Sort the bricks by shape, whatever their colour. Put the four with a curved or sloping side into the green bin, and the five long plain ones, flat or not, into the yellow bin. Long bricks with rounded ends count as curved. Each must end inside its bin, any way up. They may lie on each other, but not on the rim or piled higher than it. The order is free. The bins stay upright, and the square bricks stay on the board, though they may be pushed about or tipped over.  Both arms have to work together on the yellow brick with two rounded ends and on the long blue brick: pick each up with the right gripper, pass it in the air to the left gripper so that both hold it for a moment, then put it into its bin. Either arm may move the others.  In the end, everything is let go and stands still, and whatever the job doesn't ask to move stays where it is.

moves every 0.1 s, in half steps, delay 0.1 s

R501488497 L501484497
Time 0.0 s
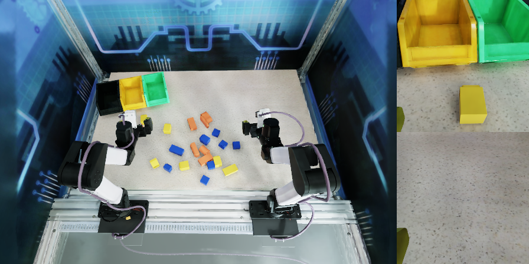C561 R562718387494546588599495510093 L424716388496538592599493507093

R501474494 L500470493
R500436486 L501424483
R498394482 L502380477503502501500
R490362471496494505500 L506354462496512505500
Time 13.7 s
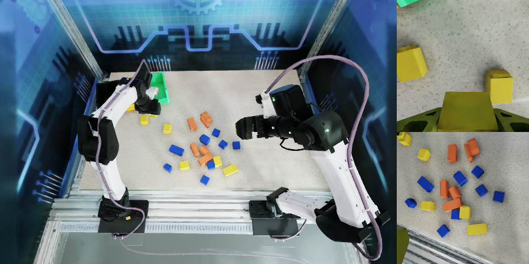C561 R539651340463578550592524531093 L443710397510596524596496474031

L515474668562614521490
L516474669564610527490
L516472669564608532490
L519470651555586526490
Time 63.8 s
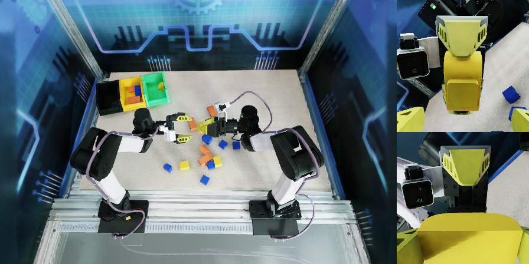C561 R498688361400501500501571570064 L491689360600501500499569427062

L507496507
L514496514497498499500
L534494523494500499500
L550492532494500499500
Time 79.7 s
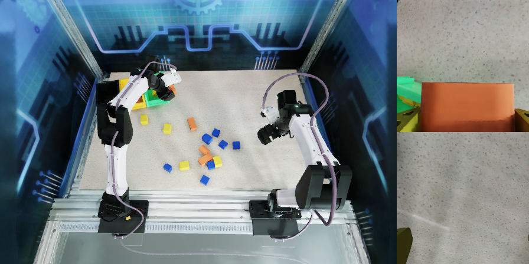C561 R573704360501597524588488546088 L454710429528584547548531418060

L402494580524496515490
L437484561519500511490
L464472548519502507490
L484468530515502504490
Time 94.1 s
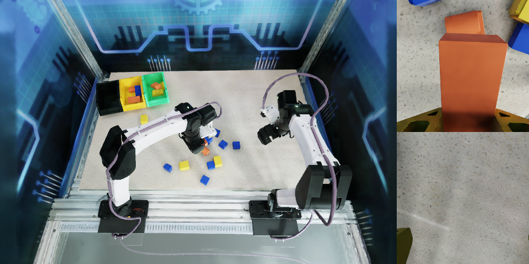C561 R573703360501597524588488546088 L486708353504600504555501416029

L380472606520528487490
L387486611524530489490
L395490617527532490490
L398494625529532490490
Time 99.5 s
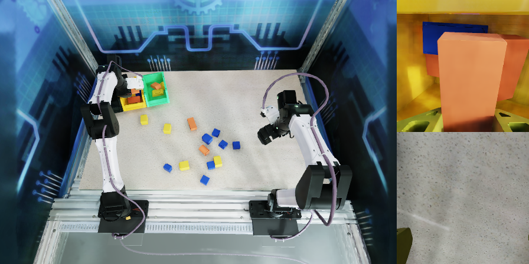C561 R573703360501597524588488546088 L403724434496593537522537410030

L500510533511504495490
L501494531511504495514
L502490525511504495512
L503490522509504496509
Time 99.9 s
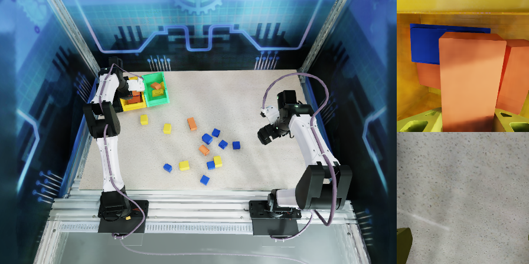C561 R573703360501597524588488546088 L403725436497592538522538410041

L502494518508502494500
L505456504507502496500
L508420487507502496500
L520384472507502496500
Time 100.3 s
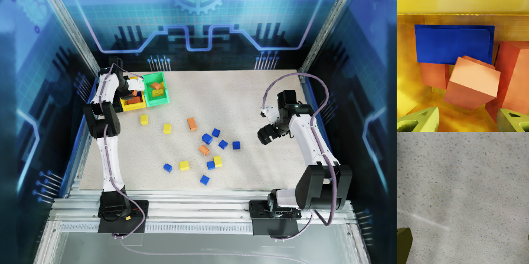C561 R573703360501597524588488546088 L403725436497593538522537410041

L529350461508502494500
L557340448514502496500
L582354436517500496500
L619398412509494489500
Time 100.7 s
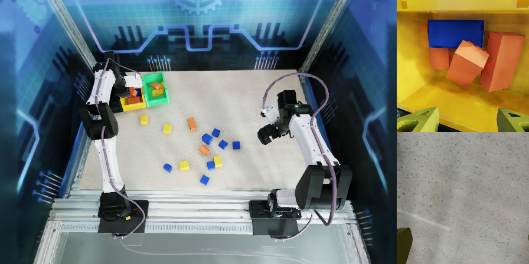C561 R573703360501597524588488546088 L406710428497592538523538410041

L643436408503490483500
L649472396489482476505
L643490386478474474505
L636492386475466473505
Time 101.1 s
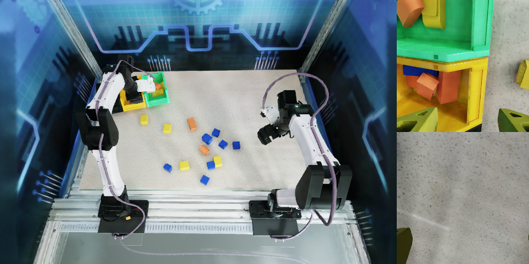C561 R573703360501597524588488546088 L430706412503595532528530409045

L636490383473464474500
L637486385474462479500
L638486387473462482500
L639488388474460486505
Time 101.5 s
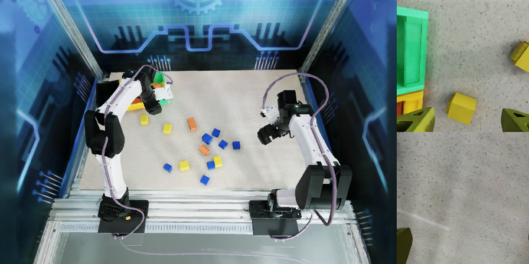C561 R573703360501597524588488546088 L452708396507598520541515410047

L636492390473458492505
L634498387472456497505
L630502388471456503500
L628508393474454508500
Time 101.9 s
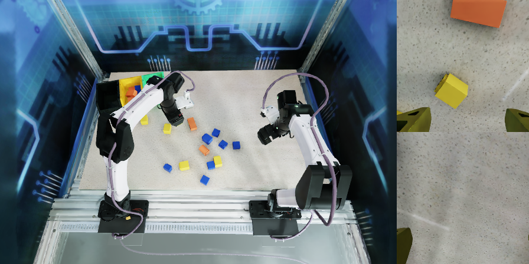C561 R573703360501597524588488546088 L475708380507599510554505416054

L626516393474454512500
L616534392478458514505
L605546394484464515505
L569562416489472512500
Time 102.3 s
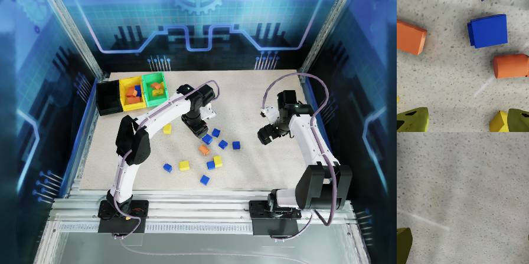C561 R573703360501597524588488546088 L497713364502600501565499424059

L540572440494478509500
L513558470498482504500
L501548490499486503500
L504526499502492499500
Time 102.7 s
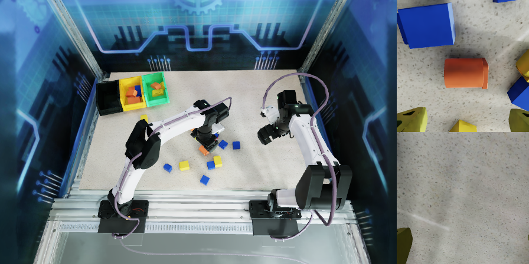C561 R573703360501597524588488546088 L501722356497600497571500429059

L507514500
L503510498
L502508496
L499508496
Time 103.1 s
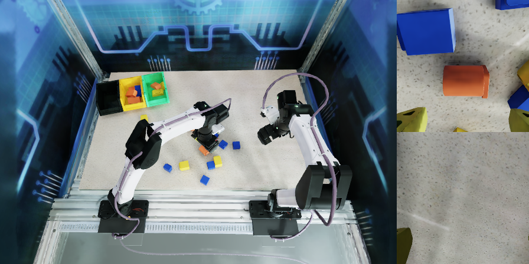C561 R573703360501597524588488546088 L502723356499600498571499430059

L498508494
L498508494
L498508494
L498508494
L498508494
L497508495
L497506495
L497506495
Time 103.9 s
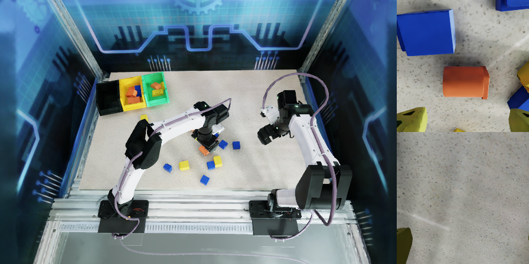C561 R573703360501597524588488546088 L502723356499600498572499430059

L499506496
L499506496
L499506496
L498506497
L498506497
L498506497
L498506497
L498506497
L499504498
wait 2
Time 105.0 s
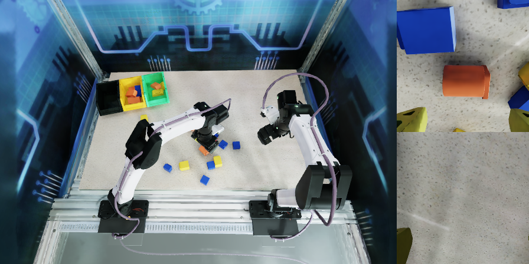C561 R573703360501597524588488546088 L502724356499600498572499431059

L503514505503502498500
L509526511507504496500
L509546511508506494506
L512554514510508493506
L508550512510508493500
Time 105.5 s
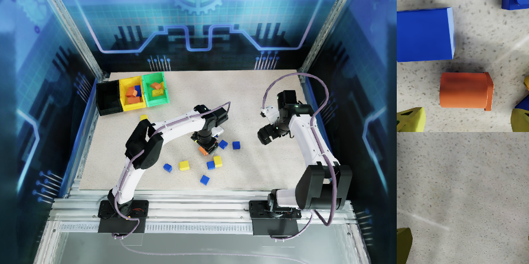C561 R573703360501597524588488546088 L502730356499600498572499431064

L507540510508508494500
L507526510507506496500
L506514508505506497500
L504508507505506497461
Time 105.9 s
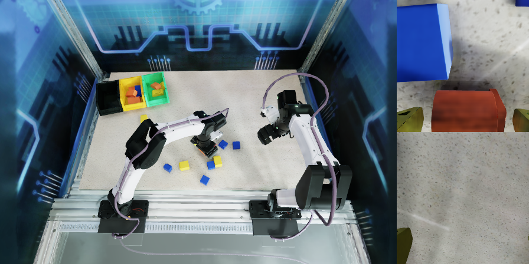C561 R573703360501597524588488546088 L502735356501600500572499430064

L501506504503506501461
L501502504503506501479
L499500503503504501485
L501502504503504501486
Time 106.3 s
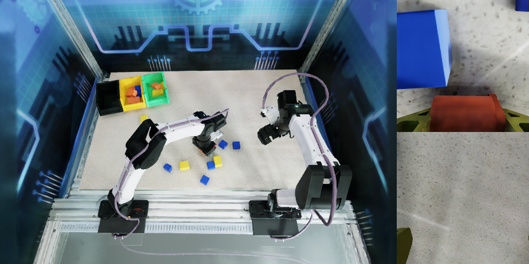C561 R573703360501597524588488546088 L502736356502600500571499430040

L501502504503504501486
L499470503
L496438501
L488388508
L484342515506502498490
L462320540513508494490
L431316555517510493490
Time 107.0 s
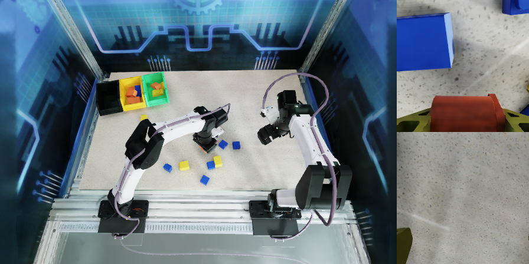C561 R573703360501597524588488546088 L503724358502600501570499429040

L396354589523514495490
L382392615530518495490
L377430622533522500490
L378450624535526503490
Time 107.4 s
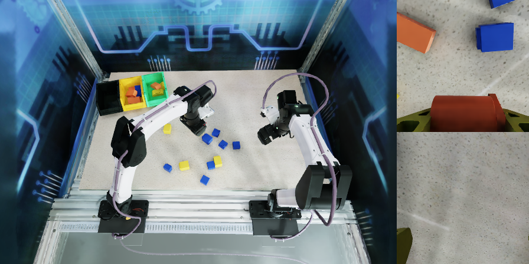C561 R573703360501597524588488546088 L486709374505599510570504428040

L385468627535528506490
L391478632536528507490
L394476640538528511490
L394480645538526513490
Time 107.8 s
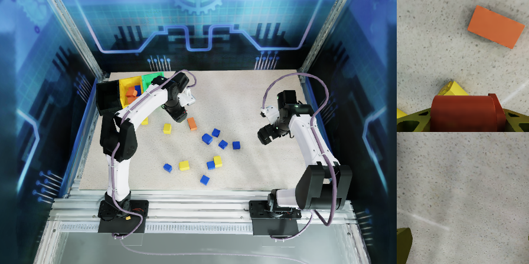C561 R573703360501597524588488546088 L467709392503598521564515424040

L394486647537526519490
L394486652536524522490
L394480652534522523490
L395474649533520524490
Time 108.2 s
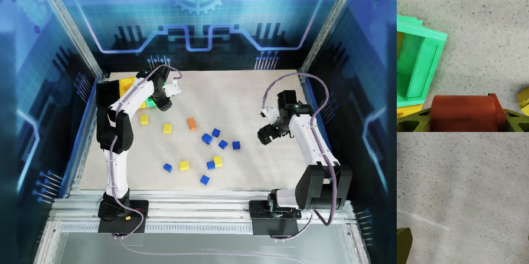C561 R573703360501597524588488546088 L449712412497595531556528422040

L410472629528516520490
L424474606523514516490
L449474572517512511490
L467474551512510507490
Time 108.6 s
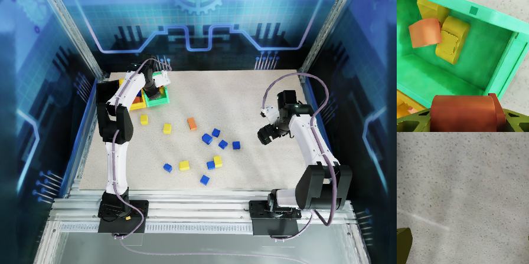C561 R573703360501597524588488546088 L436712428492591540550538422040

L482474531509508506490
L490476521508506504490
L491480511504504502490
L489480509
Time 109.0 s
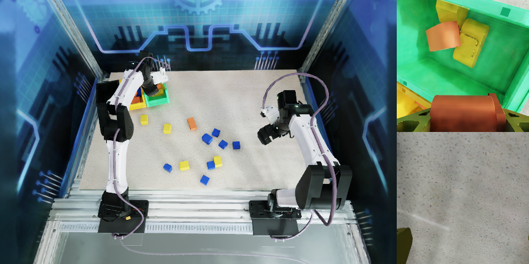C561 R573703360501597524588488546088 L435711431492590542548540422040

L489480509
L489482509
L491482511
L491482511
L491482511
L491482511
L491482511
L491482511
L491482511
L491482511
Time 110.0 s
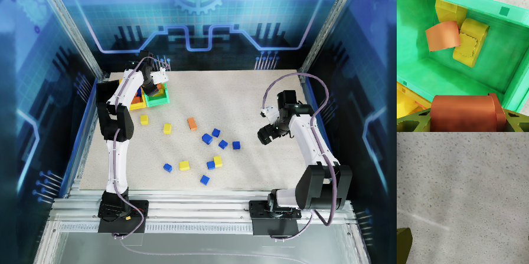C561 R573703360501597524588488546088 L435711431492590542547540422040

L491484508
L493490504
L497496502
hold
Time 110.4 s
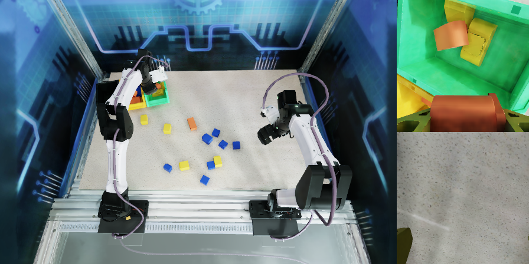C561 R573703360501597524588488546088 L434709432492590543547542422040

hold
hold
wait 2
L503508512502496499490
L509516525503494498490
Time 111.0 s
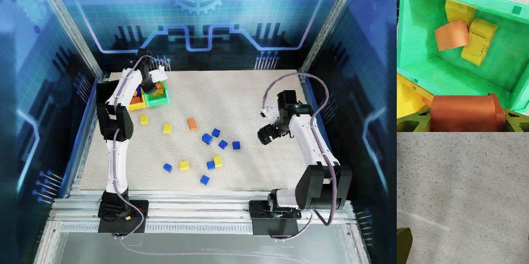C561 R573703360501597524588488546088 L434709432492590544547542422040

L507544543505492497490
L504570553504490495490
L500574548504492495490
L497564543505494497490
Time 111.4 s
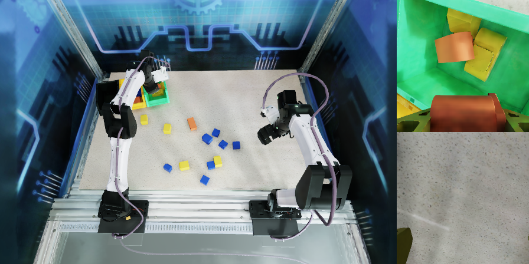C561 R573703360501597524588488546088 L435719439492590543548541423040

L495534532508494497490
L498508533512496497490
L500492529512496497514
L501486523512496497513
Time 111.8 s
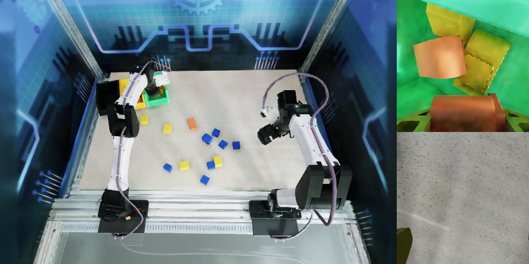C561 R573703360501597524588488546088 L434725440491591541549540423042

L501490519509496496510
L502494513508496497500
L504460495505496497500
L509424477503498498500
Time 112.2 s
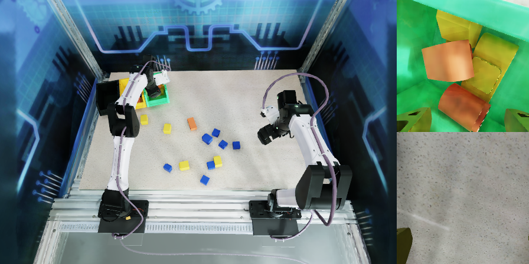C561 R573703360501597524588488546088 L434725441491590543549541423052

L515384461506498498500
L523342448509498499500
L556336432516494494500
L582358417517492493500
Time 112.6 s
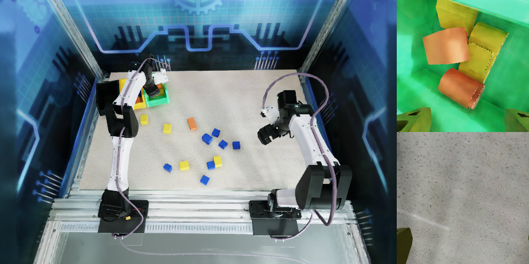C561 R573703360501597524588488546088 L434714436491590542550541424052

L610420387503466479500
L621464382491442465500
L611494395487416456506
L594506399483400453506
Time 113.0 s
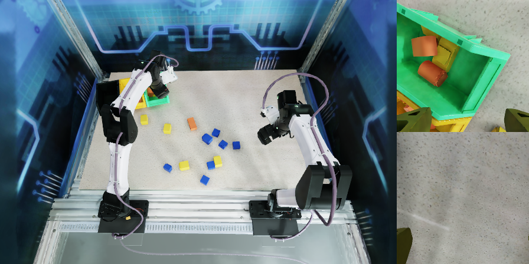C561 R573703360501597524588488546088 L452707420493593537566532432054

L591506401486392454506
L592504403487388458500
L598510401487386463505
L602514404488386467500
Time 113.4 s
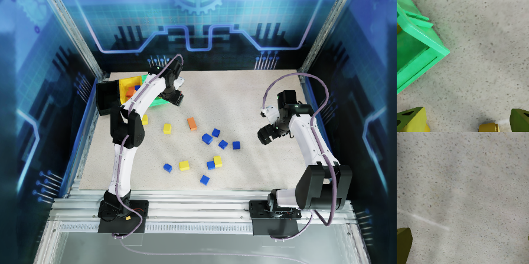C561 R573703360501597524588488546088 L466711408494596528595514472062

L600526405488388472505
L598542406487390477500
L584560420489418483500
L568574433491444489500
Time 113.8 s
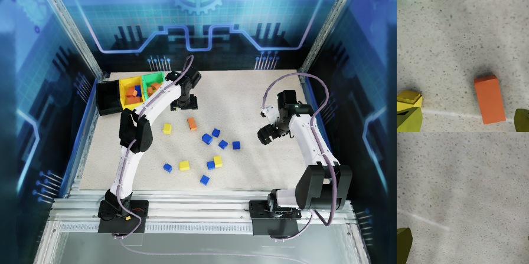C561 R573703360501597524588488546088 L483715397494597522598502518066

L538564456494466494500
L521552477498480497500
L513532491499488496500
L510522493501492497500
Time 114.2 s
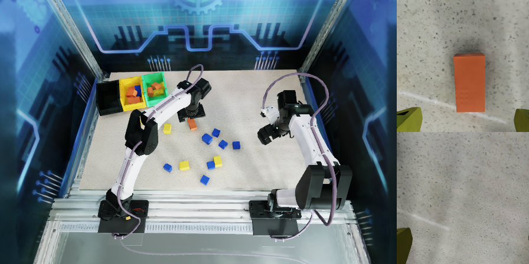C561 R573703360501597524588488546088 L487722392492598519595502530066

L508518490
L506518487
L504518485
L503518486
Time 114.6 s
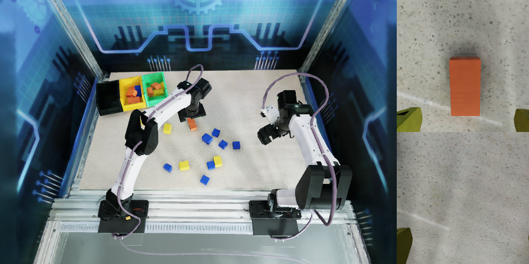C561 R573703360501597524588488546088 L487722393493598520595500531066

L503518486
L503518486
L503518486
L503518486
L504518485
L504518485
L504518485
L503518486
L503518486
L503518486
L504518485
L501516487
L502510492
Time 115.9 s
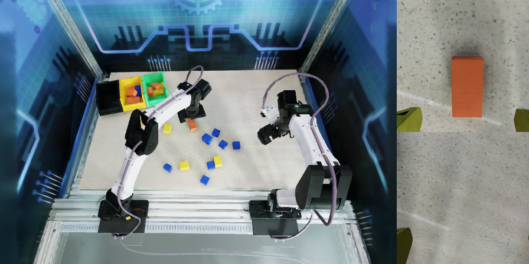C561 R573703360501597524588488546088 L487723392492598519595501532066

L503506493
L503504493
L503504493
L503504493
L503504493
L503504493
L510516501501500497500
L517526508504500492500
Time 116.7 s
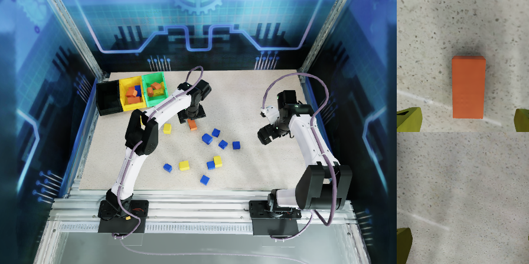C561 R573703360501597524588488546088 L487724392493598519595501533066

L517550511506500491500
L513568513508500490500
L509562511506500491500
L509548511506502491500
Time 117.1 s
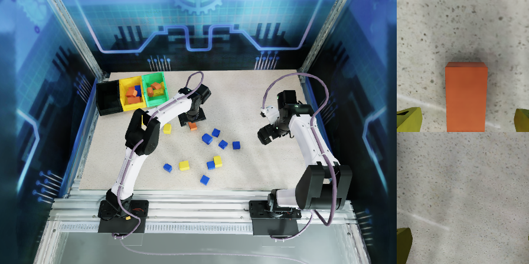C561 R573703360501597524588488546088 L487733392494598520595499533066

L513528508504502492500
L509518503503502493500
L506512501501502494460
L502510496499502498460
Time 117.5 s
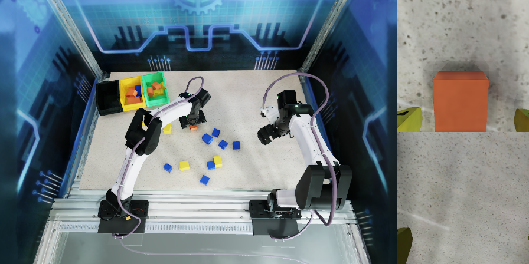C561 R573703360501597524588488546088 L488737393496597522594496533048

L502504496499502498466
L502502499499502498483
L503502498499502498484
L503502498499502498485
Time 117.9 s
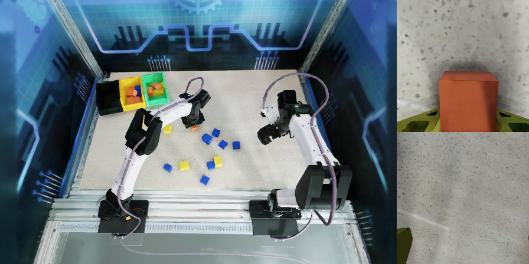C561 R573703360501597524588488546088 L488737393496597522594496533029

L503476491497502499485
L505450482494502502490
L506392477497500499490
L507336474501498497490
L469320482506478494490
L433314487506460491490
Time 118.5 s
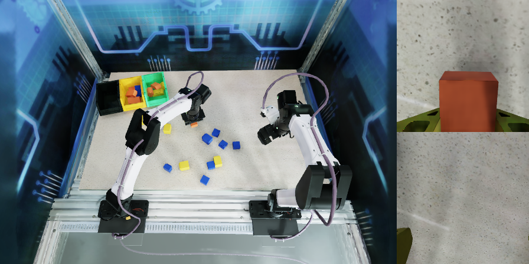C561 R573703360501597524588488546088 L488725393495598521594497535029

L388346509513434484490
L357382537520416480490
L331426552521404477490
L328458556520400480490
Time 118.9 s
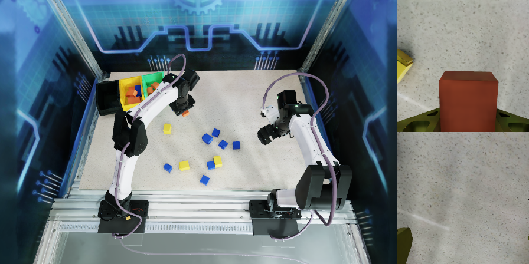C561 R573703360501597524588488546088 L470709397494597525575488565029

L342474562524402479490
L350474566529404478490
L350474571533404481490
L346470576536402481490
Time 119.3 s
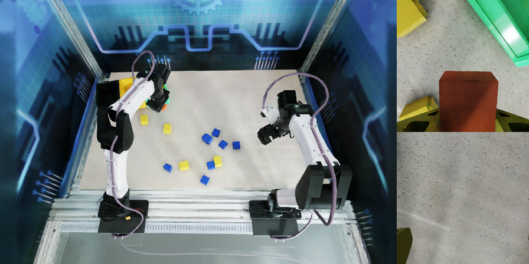C561 R573703360501597524588488546088 L444713406489596525533480592029

L346470576535406484490
L347478573533408485490
L371482566528430491490
L396486560521452496490
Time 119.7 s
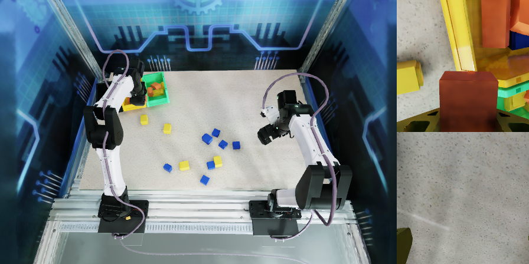C561 R573703360501597524588488546088 L420712416484594530487468594029

L432484543514474500490
L457478533511486502490
L476476521509494503490
L486478514508496504490
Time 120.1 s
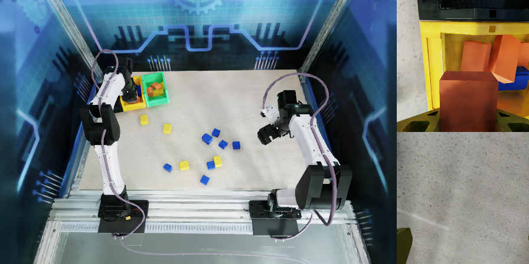C561 R573703360501597524588488546088 L412712420482593532477465591029

L487482509507496503490
L487482509507496503490
L487482509505496504490
L487482509505498504490
L487482509507498503490
L487482506505498504490
L486482507505496504490
L487482506505496504490
L487482506505498504490
L486482507505498504490
L486482507505498504490
L486482507505496504490
L487482506505496504490
L486482507505498504490
L487482506505498504490
L487482506505498504490
L486482507505496504490
L486482507505496504490
L487482506505498504490
L486482507505498504490
L486482507505498504490
L487482506505498504490
L487482506505496504490
L484496498491498511490
L482508488474500519490
L482534498467504527490
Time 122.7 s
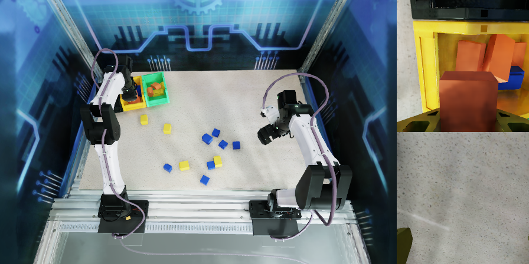C561 R573703360501597524588488546088 L411712423481593531477465591029

L483558497459506529490
L486562500469506523490
L494554502482506517490
L497528488489506512490
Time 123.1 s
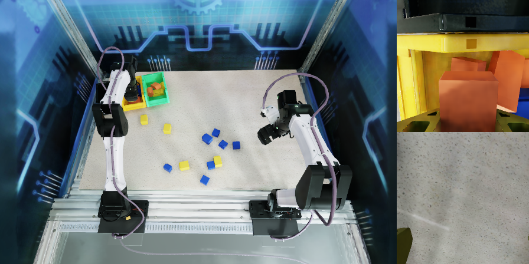C561 R573703360501597524588488546088 L409725426474595518479476595029

L494506492495506511490
L497500492497504509514
L498494494498504508512
L498492494496504508510
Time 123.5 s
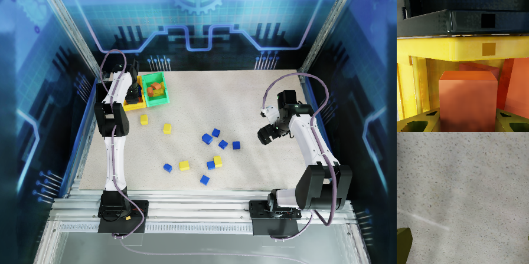C561 R573703360501597524588488546088 L408726427472594520480474594040

L501496483492504506500
L501480483494504506500
L502464482496504505500
L503428476499504506500
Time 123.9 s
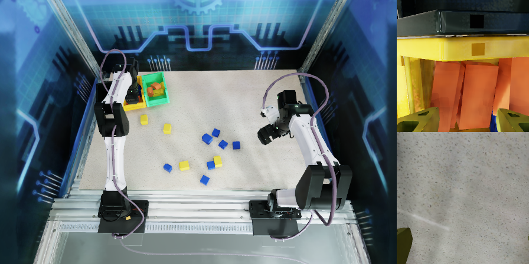C561 R573703360501597524588488546088 L408726427472594519480474595040

L505392471502504506500
L501372466507512503500
L500362467516520502500
L499372462520548501506
